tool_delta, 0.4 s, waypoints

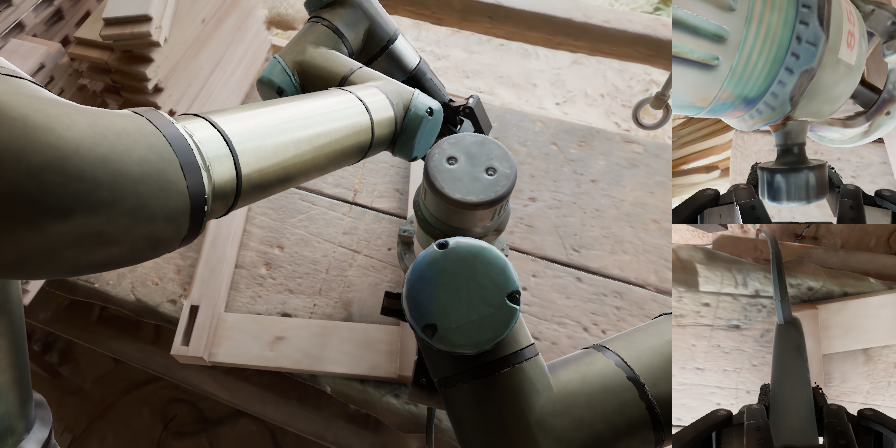R 81 605 223, 7 95 30, -96 -1 26, 35. L 152 605 463, 61 69 -38, -65 72 25, 53. Camera 768, -7 85 52, 100 8 0

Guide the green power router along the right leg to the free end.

R575491472501500498465 L577488521502500498460
